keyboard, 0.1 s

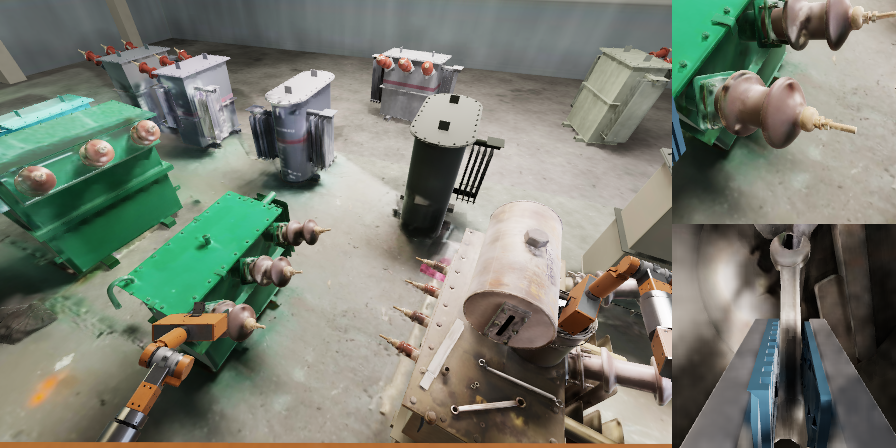R 670 824 439, -4 100 3, 68 1 73, 9. L -385 806 464, 0 69 73, 100 0 1, 88. Base. Camera 969, 0 68 73, 100 0 0

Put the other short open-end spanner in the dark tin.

R> z15
